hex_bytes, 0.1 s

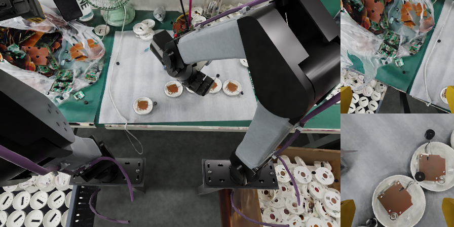R 87 511 391, 38 82 42, 76 -2 -65, 84. L -328 246 329, -17 88 45, 92 -1 38, 93. Camera 768, 0 89 45, 100 0 0

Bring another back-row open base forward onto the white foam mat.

7ED8018258008008001A6800800800800800800000
